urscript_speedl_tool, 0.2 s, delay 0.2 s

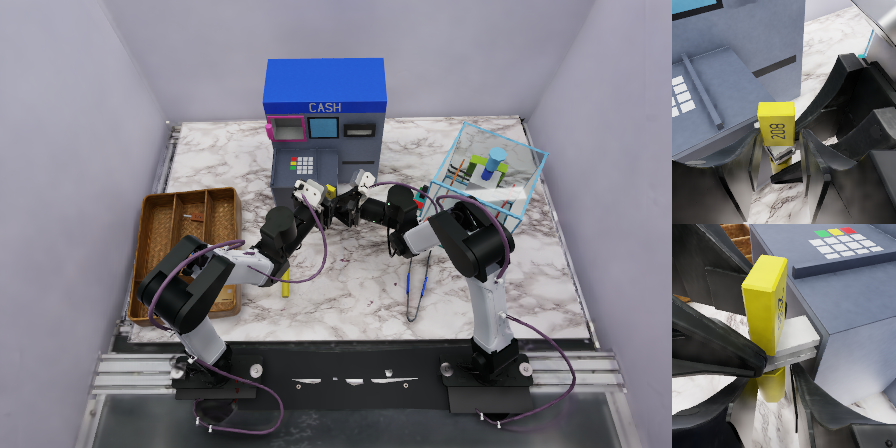R -25 871 550, -93 -1 36, 36 -6 93, 24. L -30 817 539, 56 1 83, 83 1 -56, 29. Camera 979, -1 87 49, 100 1 0

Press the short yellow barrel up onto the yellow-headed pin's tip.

speedl(in_tool([-0.003, 0.000, 0.001, -0.02, -0.02, -0.02]), a=5) # right
rq_move(153) # right
speedl(in_tool([-0.005, 0.003, 0.001, 0.00, 0.00, 0.00]), a=5) # left
rq_move(120) # left
